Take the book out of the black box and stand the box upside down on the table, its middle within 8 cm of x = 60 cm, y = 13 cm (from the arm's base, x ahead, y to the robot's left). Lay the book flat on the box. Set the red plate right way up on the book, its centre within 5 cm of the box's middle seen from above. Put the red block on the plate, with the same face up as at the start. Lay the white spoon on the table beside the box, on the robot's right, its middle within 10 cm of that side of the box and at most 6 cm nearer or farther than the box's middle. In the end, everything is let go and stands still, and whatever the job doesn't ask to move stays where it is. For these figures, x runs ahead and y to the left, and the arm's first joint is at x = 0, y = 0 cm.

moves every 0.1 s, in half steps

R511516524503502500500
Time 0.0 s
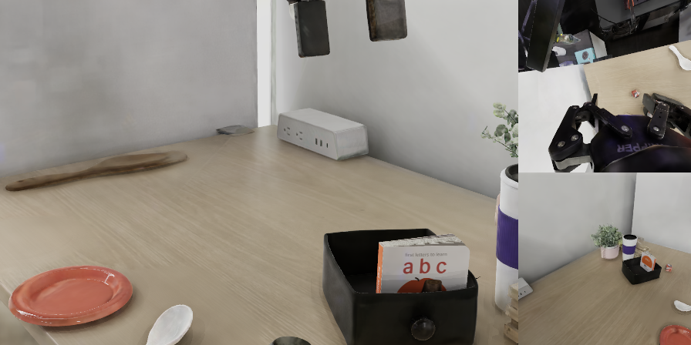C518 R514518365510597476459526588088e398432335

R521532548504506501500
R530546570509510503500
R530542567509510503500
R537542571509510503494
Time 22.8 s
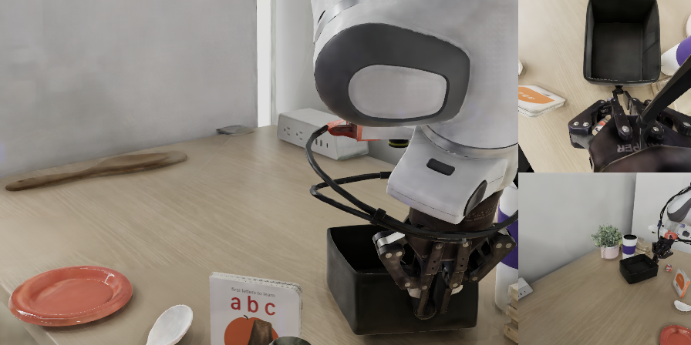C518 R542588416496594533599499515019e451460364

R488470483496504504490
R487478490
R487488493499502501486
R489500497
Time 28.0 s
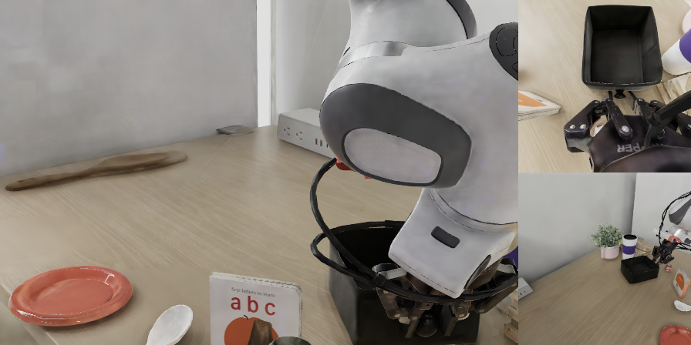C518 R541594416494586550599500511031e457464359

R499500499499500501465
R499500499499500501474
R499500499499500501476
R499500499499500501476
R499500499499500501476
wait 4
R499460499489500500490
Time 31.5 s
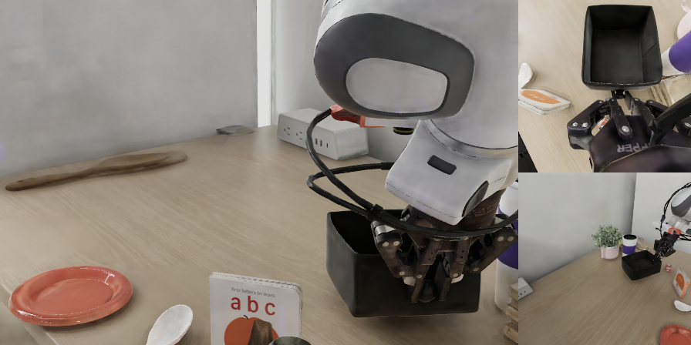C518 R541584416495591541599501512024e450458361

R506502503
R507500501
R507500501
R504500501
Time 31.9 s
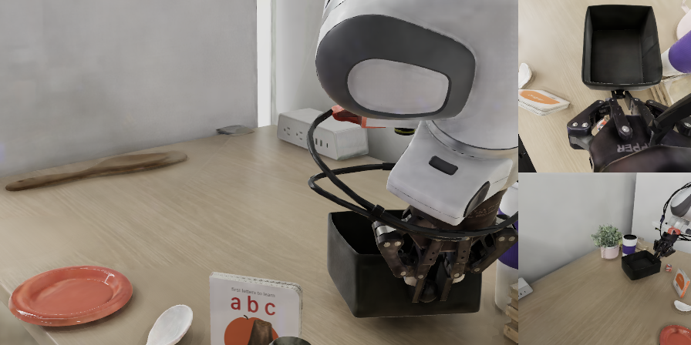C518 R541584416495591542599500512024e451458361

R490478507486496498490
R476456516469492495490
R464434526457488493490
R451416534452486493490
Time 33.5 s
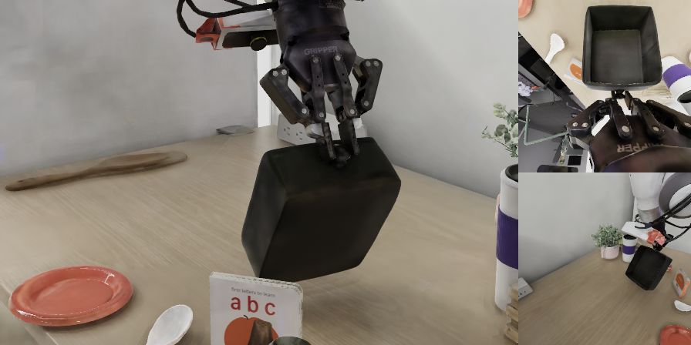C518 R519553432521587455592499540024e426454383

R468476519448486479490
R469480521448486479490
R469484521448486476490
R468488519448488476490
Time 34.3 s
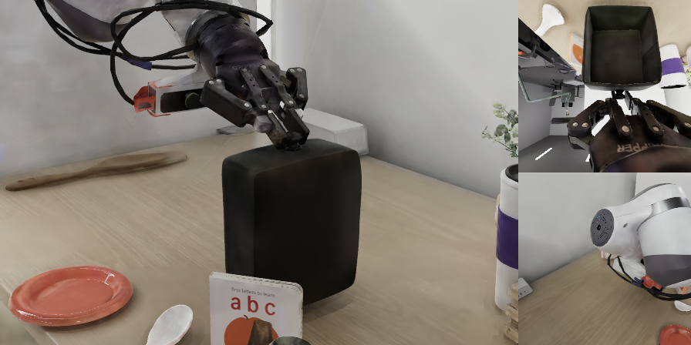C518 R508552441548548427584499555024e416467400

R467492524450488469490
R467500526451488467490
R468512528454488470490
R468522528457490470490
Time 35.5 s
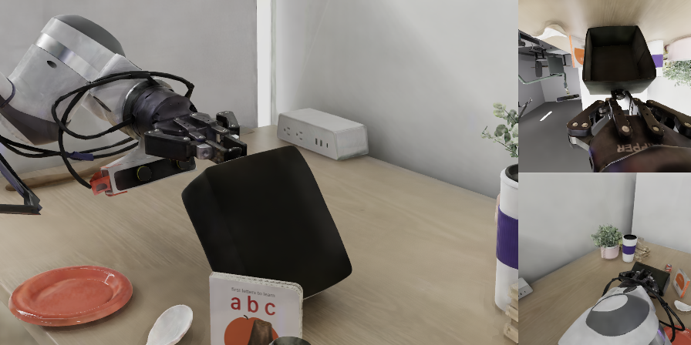C518 R492562458564512424577495564024e405497415

R457572545528504537490
R459582546532504542490
R470570532526504536490
R471576530529502539490
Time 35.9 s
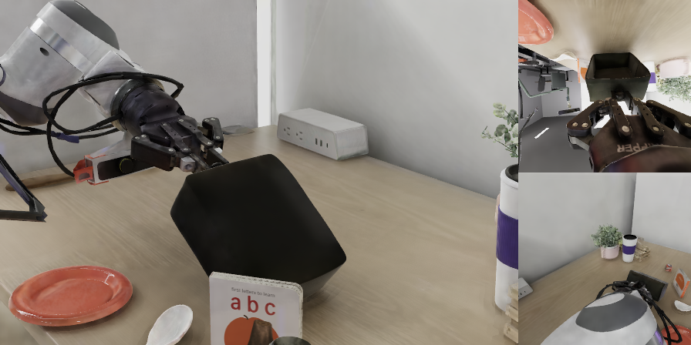C518 R486571466562532428577496564024e407498415

R468582531534502540490
R463592531539504543490
R460590528541504544490
R462586519535504539490
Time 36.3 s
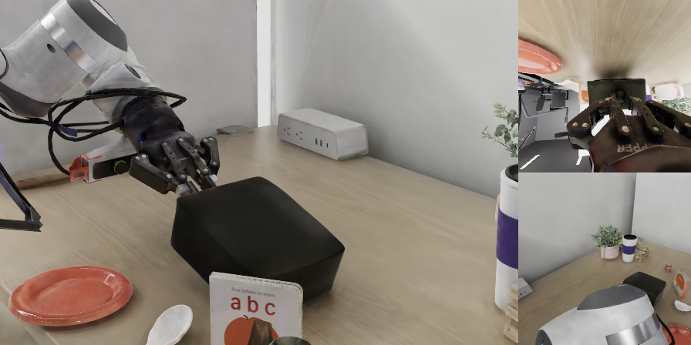C518 R483582472556551435577497564024e409496415

R462580511531504535490
R465566502519502526490
R467554497510502518490
R471532492505502515516
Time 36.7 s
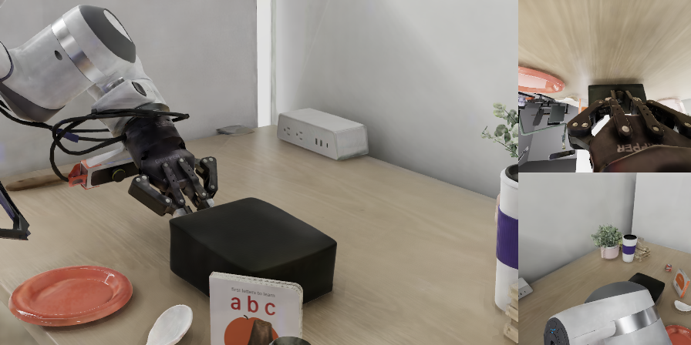C518 R481593475551564442577497564024e412495414

R476520491502502513516
R479514491503502511516
R483510489502502510509
R486508489502502510500
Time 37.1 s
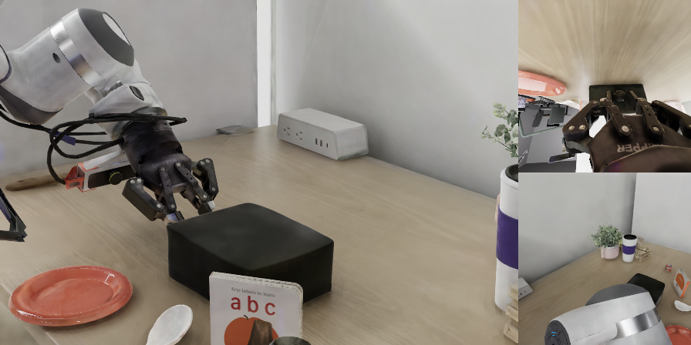C518 R480594475550565442577497564040e412495414

R484506488500502508500
R488502489500502508500
R491496492500502506500
R494494494
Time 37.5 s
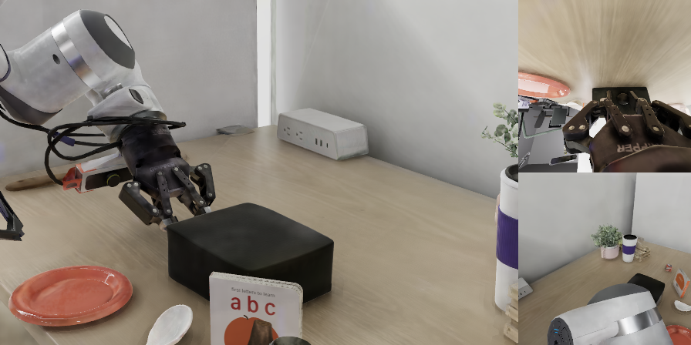C518 R479596474547567442578499562040e412494414

R497494497
R499496499
R486466517502498504500
R474436533504498507500
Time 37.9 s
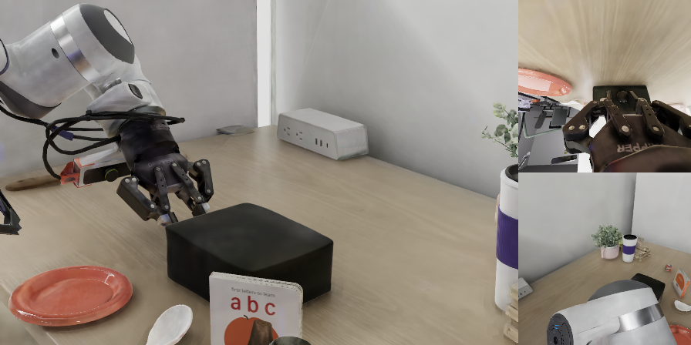C518 R477594475546568443578499562040e412491413

R470408538515498514500
R473388535522500521500
R478380523528500526500
R483382512533500529500
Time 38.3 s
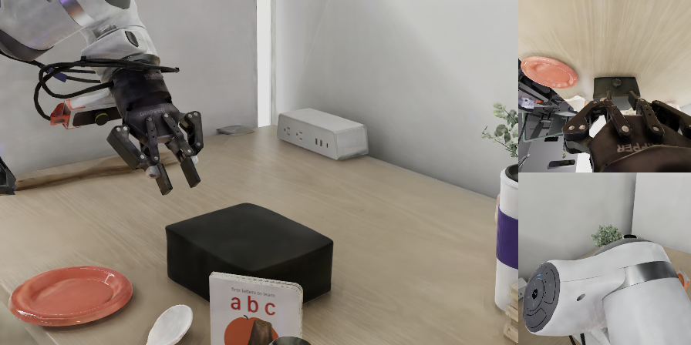C518 R473578482539579452578499562040e412481409

R492420500523500522500
R494458489512500514500
R495492487503498506500
R496516493
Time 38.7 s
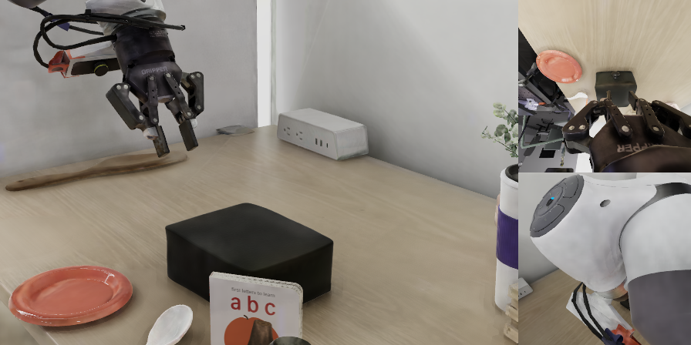C518 R473568481533585459578500562040e414470403

R497520497
R501514501
R504506504
R506502506
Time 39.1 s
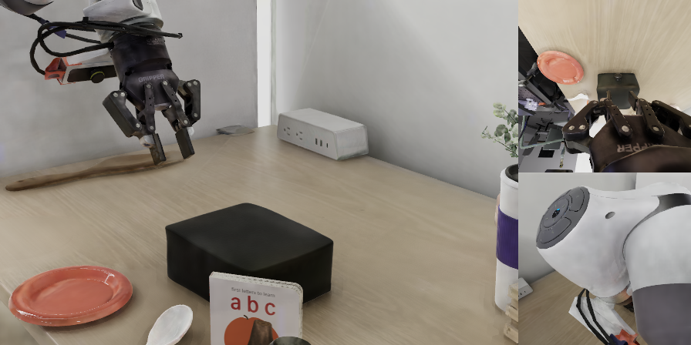C518 R472570480532585459578501563040e414469402

R506500506
R506500506
R506500506
R506500506
R506500506
R506500506
R504500504
hold
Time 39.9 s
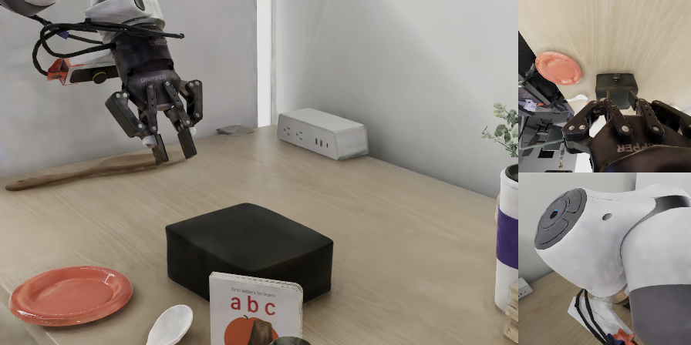C518 R472571481533585459578500563040e414470403

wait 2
R500496497
R500498494
R500498494
R500498494
R500498494
R498498496
R498498496
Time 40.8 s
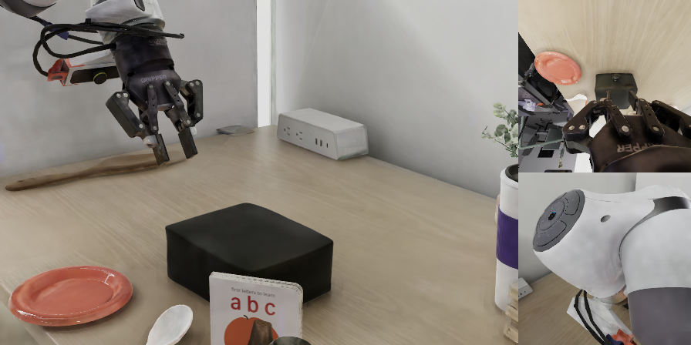C518 R473570482533585459578500563040e414471403

hold
hold
hold
R508488471503494506513
R517478447507490510513
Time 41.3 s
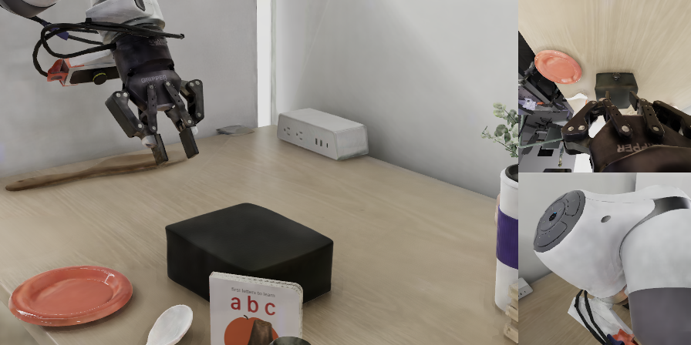C518 R473570480533585458577501564048e414469402

R526468423512486514510
R521470429512488514500
R519474416515486517500
R513484411516484518500
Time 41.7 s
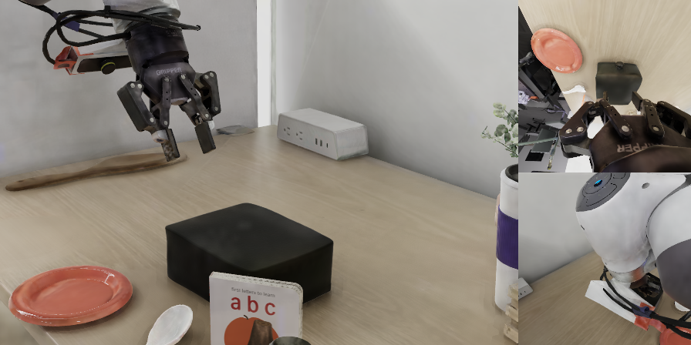C518 R479567471531588463573503569053e415460394

R513492402517482519500
R506494415516486515500
R505494414517486517500
R505494414517484517500
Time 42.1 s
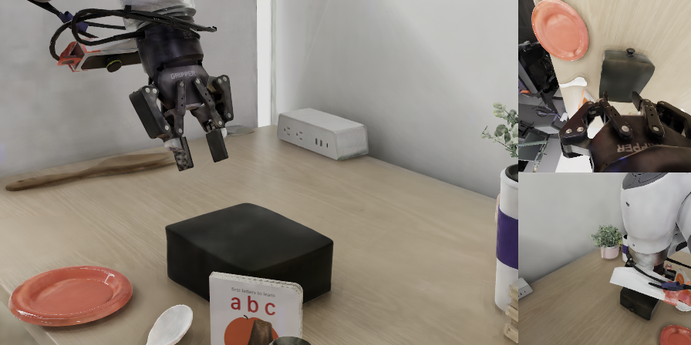C518 R483566459527591469567505574053e417451384

R506494406517482519500
R504494421517486517500
R504494421519488518500
R503494418520488519500
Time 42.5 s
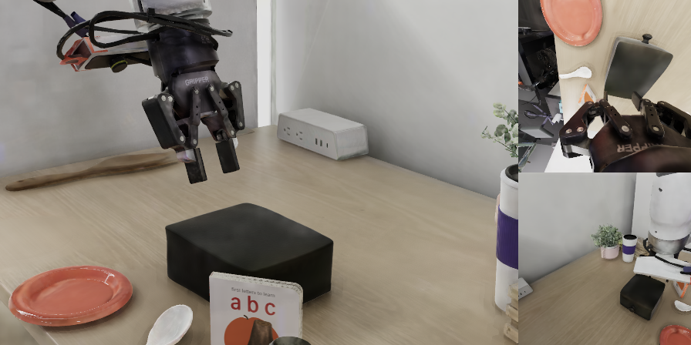C518 R487566447523594475560506580053e417445374

R506494412520486519500
R504492426517488517500
R505492425517488517500
R506492423519488518500
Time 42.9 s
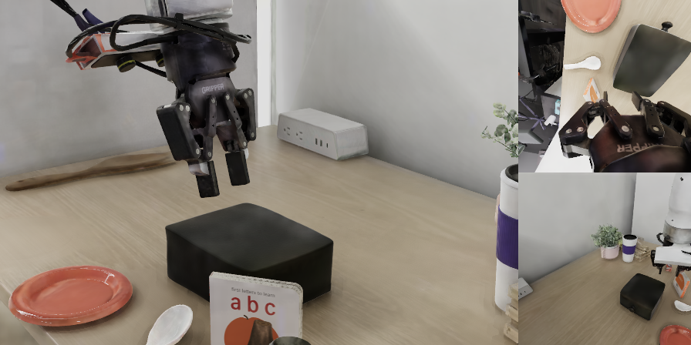C518 R491565435517597481553507585053e417441366

R510492416522486518500
R508492430519490515500
R511490428520490514500
R509490429520488514500
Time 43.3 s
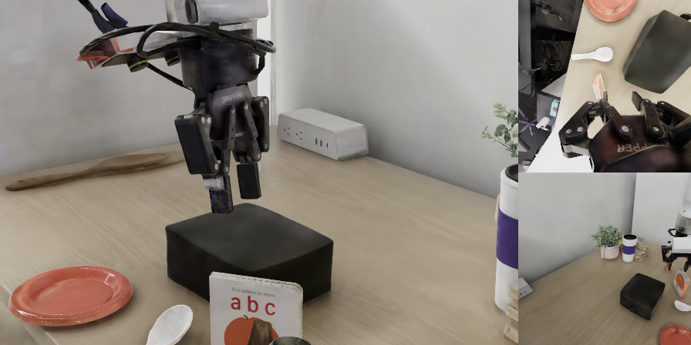C518 R494565425511598487547507588053e417438360

R511492430520488514500
R511492433519490512500
R506492456514494508500
R502500469513496507500
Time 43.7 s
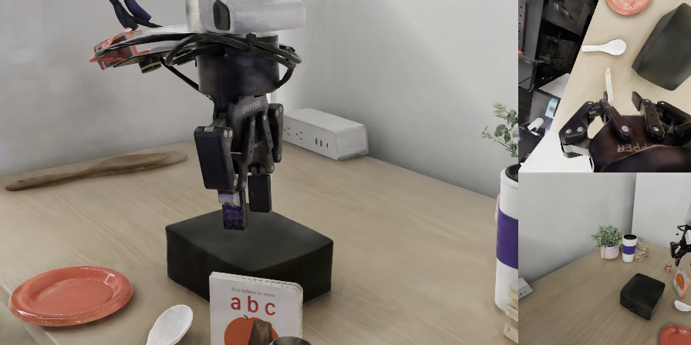C518 R497565414504600492540505592053e416436354

R501508479514496505500
R501514482513498504500
R504514479513500504500
R504512482511500503500
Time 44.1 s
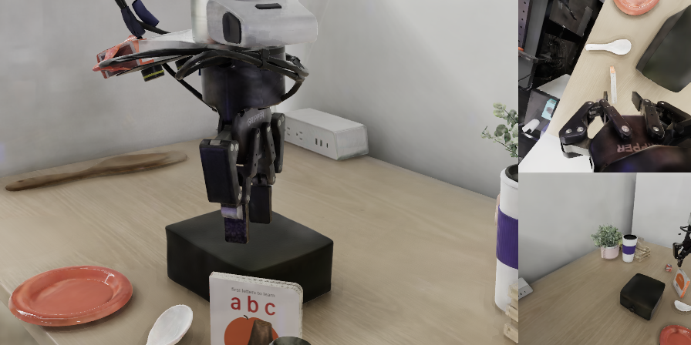C518 R497567410502600495537504593053e416436353

R505510486511500503500
R507510487510502501500
R507510487510502501500
R507510490510502501500
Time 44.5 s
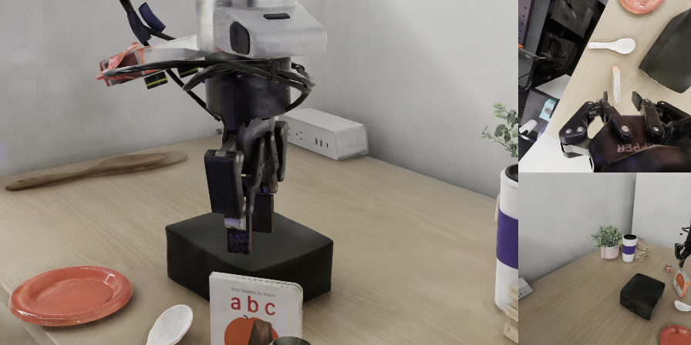C518 R497568408500600496535504594053e417436353

R506508494510502501500
R506506497508504500500
R504504501507504498500
R504504501507506498500
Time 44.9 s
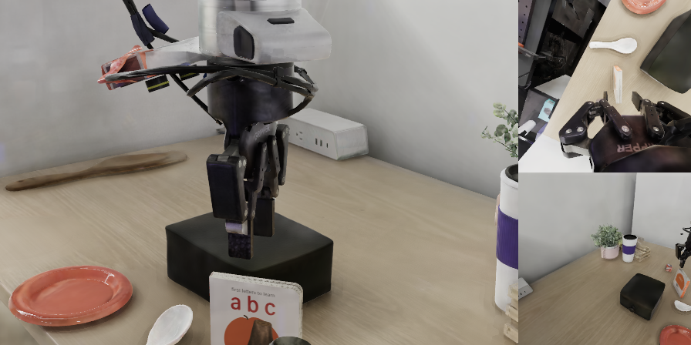C518 R498568407499600497534503594053e417436352

R504504501507506498500
R506504503507506498500
R504504501506504500500
hold
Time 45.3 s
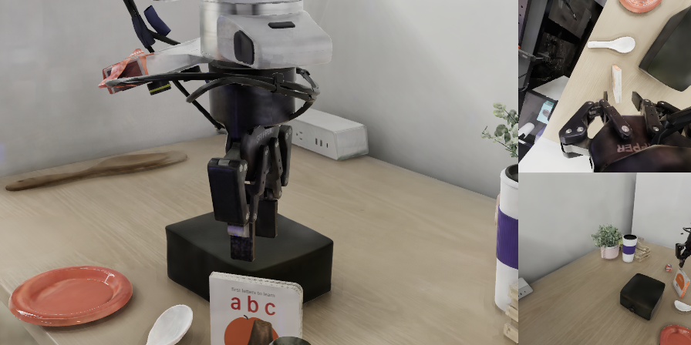C518 R498569407500600499536501593053e417436352

hold
hold
R497500503
hold
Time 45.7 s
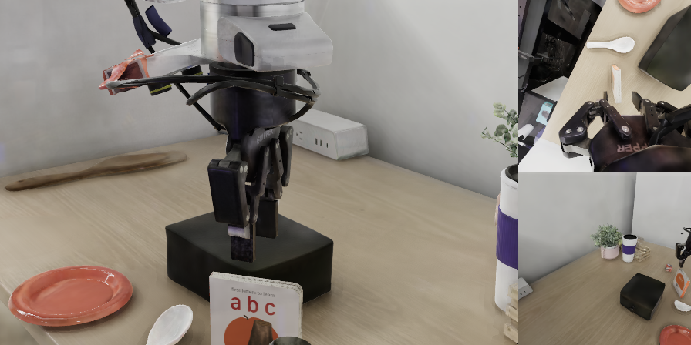C518 R498569407500600500536500593053e417436352

hold
hold
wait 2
R501520501500496500500
R503540503500492500500
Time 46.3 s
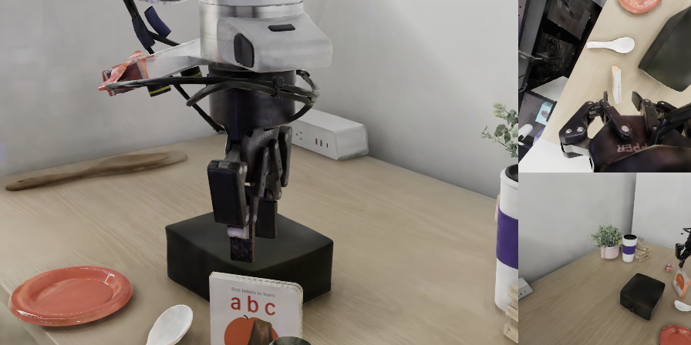C518 R498569407500600500535500594053e418437353

R504558504500488500500
R507570504499486501500
R507564504499490501500
R507554504499492499500
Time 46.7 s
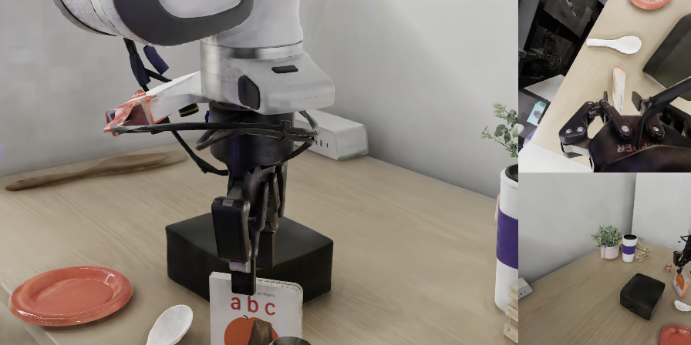C518 R498577407499600500530500595053e421438356

R509534505499496499460
R507516504500498500460
R507506504500498500460
R507500504500498500461
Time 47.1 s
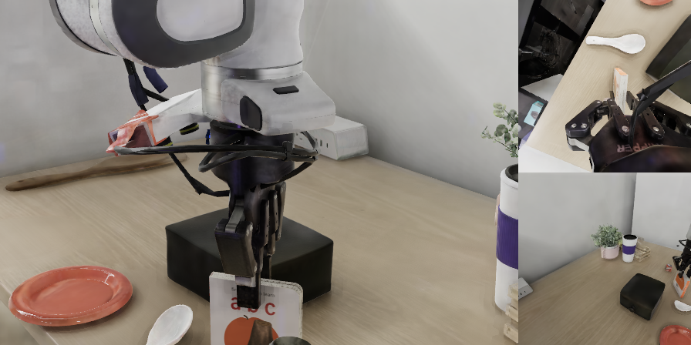C518 R498581407500600500529500596025e423440358

R507500504500498500470
R506500506500500500480
R506500506500500500486
R506500506500500500486
